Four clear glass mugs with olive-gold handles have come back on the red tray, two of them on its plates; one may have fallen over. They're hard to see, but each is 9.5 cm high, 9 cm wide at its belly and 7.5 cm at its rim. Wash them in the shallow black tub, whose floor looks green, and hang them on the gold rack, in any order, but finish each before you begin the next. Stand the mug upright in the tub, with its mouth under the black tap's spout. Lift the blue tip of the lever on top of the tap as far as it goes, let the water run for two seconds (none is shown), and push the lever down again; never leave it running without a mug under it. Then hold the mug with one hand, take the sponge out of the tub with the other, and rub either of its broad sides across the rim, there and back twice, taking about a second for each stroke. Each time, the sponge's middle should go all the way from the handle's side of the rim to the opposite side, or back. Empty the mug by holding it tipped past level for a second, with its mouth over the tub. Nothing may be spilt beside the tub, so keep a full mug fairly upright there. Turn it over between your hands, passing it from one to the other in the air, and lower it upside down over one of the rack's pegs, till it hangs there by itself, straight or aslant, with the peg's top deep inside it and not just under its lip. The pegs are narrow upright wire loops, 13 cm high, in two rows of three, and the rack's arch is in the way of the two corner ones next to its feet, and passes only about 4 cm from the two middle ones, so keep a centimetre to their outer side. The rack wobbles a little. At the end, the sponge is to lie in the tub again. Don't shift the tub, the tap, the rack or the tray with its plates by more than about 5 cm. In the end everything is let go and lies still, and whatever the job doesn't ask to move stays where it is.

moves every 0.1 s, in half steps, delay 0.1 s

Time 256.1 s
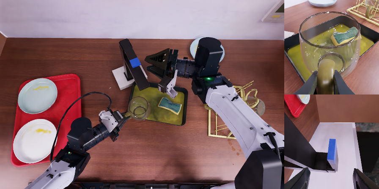C569 R503611323404515525486401505047 L486646287574534558562501421017

R441508514498506498500 L518546557500494506490
R445504518500508498500 L518570555497492510490
R459504519500508498500 L513582551495488512490
R479500517500508500500 L509576542497490512490
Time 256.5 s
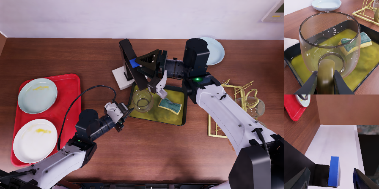C569 R495613323404516523485401506047 L490650296573532560562504422017

R491496513502508500500 L504568532497490510490
R495494508 L499552520497492508490
R494494506 L497542512496494506490
R494494504 L496532506496496504490
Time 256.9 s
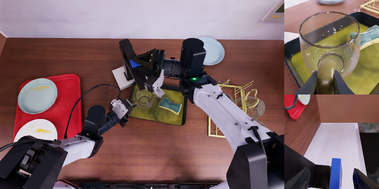C569 R494613324405516525485401507047 L492658302571534562564505423017

R494494504 L496526502496496504490
R496494502 L494524498496496504490
R498496502 L494522498496496504490
R500496502 L494522498496496504490
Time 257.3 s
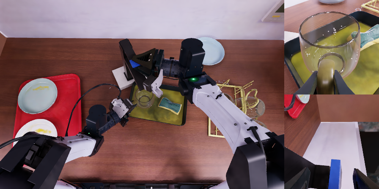C569 R493613325405516527485401507047 L492659302571534562564505424017

R500496500 L494524498496496506490
R498486500492500499482 L494520496496496504520
R498478502482500497482 L496514496498498504520
R496464506470500498492 L498512496498498502516
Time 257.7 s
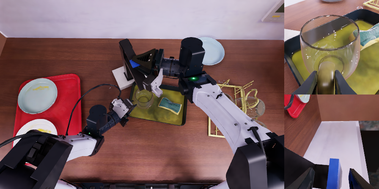C569 R493613325405518527484402510033 L492659303570534563565506424028

R497456508464502496500 L496518492494498504500
R493454514460502497500 L496518492494498504500
R491452517460502497500 L496518492494498502500
R489454521460504497500 L496514492
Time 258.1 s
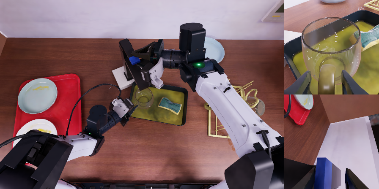C569 R492606327407528523481408534029 L492659303569534563566507425036

R487460523462504496500 L496514492
R489472519474504498500 L498508494
R491480517478502497500 L498508494
R491488515476502496500 L498506494
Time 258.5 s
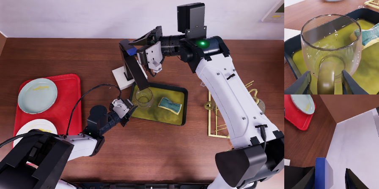C569 R491600330408535519480417552029 L491660303569535563566506425036

R491488513480502497500 L498506496
R493490512484502497500
R493494510484500497500
R493492508492500499500
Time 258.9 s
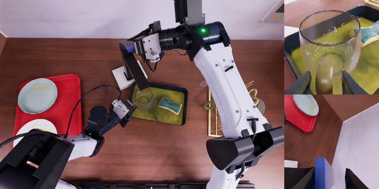C569 R490598331410540516478426563029 L491661302569536563566506425036

R495492508
R496496502506500504500
R498498498510500507500
R501504492510498507500
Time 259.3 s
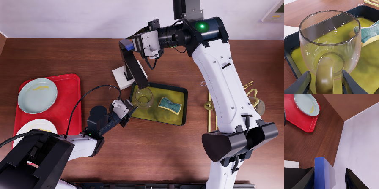C569 R490599333410540515478426564029 L491661302569536563566506425036

R507494482510500505500
R508482473508498503500
R508478473506498504500
R507478478504498504500
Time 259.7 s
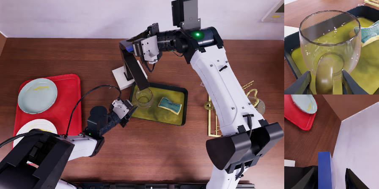C569 R489601334409538518480422560030 L491661302569536563566506425036

R507484482
R507486482
R507484482
R507484482
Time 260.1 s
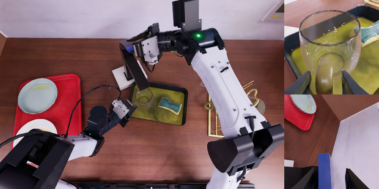C569 R489601333409537518480422559030 L491661302569536563566506425036

R505480486
R503484490
R502494494
R502504498
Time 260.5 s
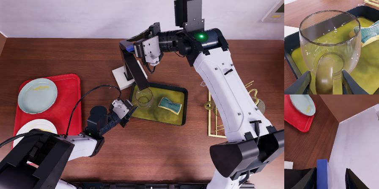C569 R490598331408536518480421558030 L491661302569536563566506425036

R502506500
hold
hold
hold
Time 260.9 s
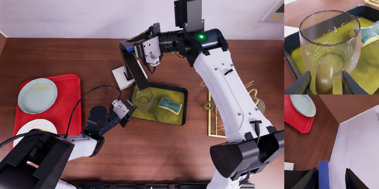C569 R490598331408536517480421558030 L491661302569536563566506425036

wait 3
R502508496508498499500 L500500498500502500500
R503514492514498501500 L500502498498504498500
R507520486530496504500 L498502496498506496500
R511520477540494505500 L498504494496506494500
R512526473544492505500 L496504496496506492500
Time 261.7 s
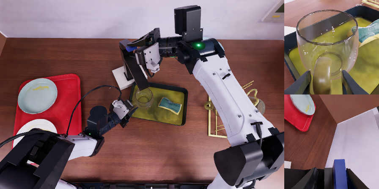C569 R490602330407532520481415550029 L491662302570536561564505424036

R514532475546492505500 L496504496496504494500
R513540479546494505500 L496504496496504496500
R511546481544496503500 L498502496
R509550485536496504500 L496500498
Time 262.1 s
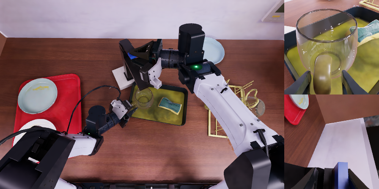C569 R491607326405521525485404523029 L491662301573535559563502422036

R507546490528498502500
R506542494520498501500 L496502500
R504534496514498501500
R504532500510500499500
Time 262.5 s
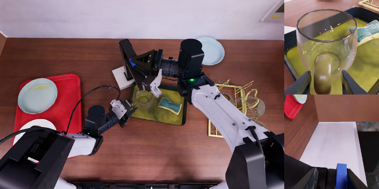C569 R492612324405514527487401506029 L491662301573534559562501422036

R502536502
R502540504502500498500
R502540506502500500500
R503544508
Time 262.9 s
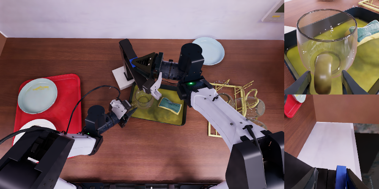C569 R492614323404511527489401500029 L491662301573534559562501422036

R503548510498502498500
R503546512
R503546512494502496500
R503544514494502496500
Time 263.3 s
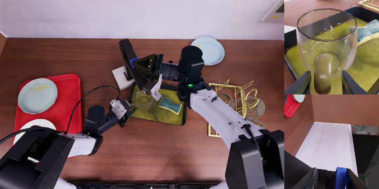C569 R492614323404509527489401497029 L491662301573534559562501422036

R503542514494502496500
R503542514494502496500
R503542514494502496500
R503540512494504496500
R503538512492504497500
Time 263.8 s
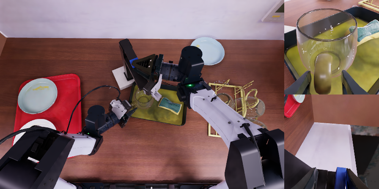C569 R492614323404509526490401496029 L491662301573534559562501422036

R503538512492504497500
R503538512492504497500
R503538512492504497500
R503538512492504497500
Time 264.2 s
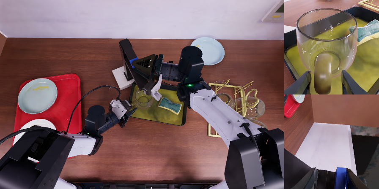C569 R492614323404509526490401496030 L491662301573534559562501422036

R503538512492504497500
R503538510492504497500
R503538510492504497500
R503538510492504497500
R503538510490504497500
R503524510490504497500
R503510510490504497500
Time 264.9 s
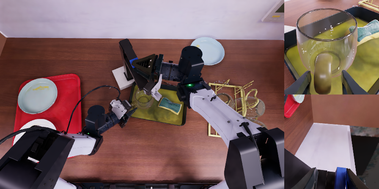C569 R492614323404508525490401495030 L491662301573534559562501422036

R503500510492504497500
R505492512496506496500
R509490509494506496500
R513488509494508496500
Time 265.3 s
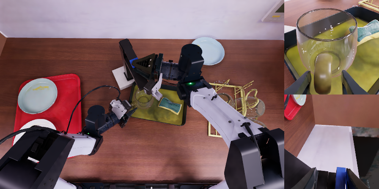C569 R492614323403510524489401499030 L491662301573534559562501422036

R520486507496508496500
R530486504500508498500
R540484501502508498500
R548482499500508498500
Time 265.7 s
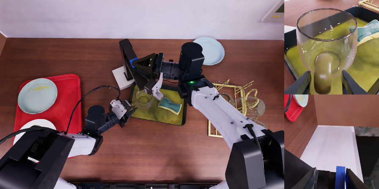C569 R493614323404513523488401502030 L491662301573534559562501422036

R554480495500508498500
R554478491500506498500
R561478484494510496500
R567480480488512495500
